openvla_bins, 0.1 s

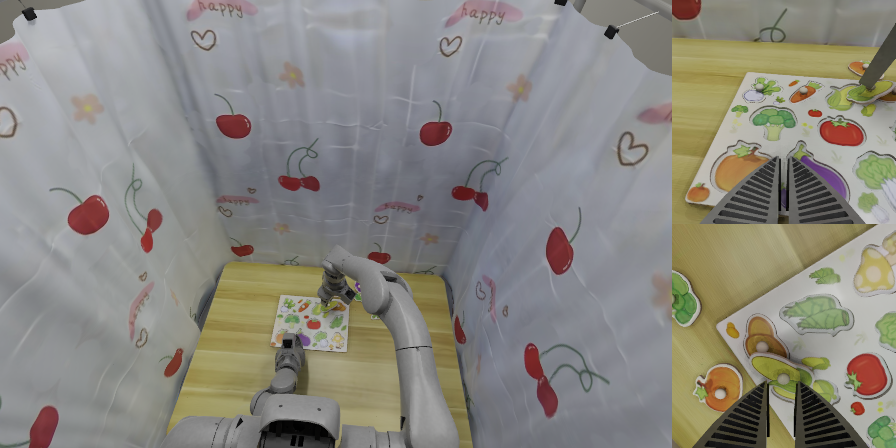R -35 320 1366, -12 55 83, -57 64 -51, 26. L -162 443 1287, -3 -13 99, 100 -2 2, 7. Camera 1277, 0 -67 -74

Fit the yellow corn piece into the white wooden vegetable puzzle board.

129 130 130 128 128 128 60 128 128 128 128 128 128 0
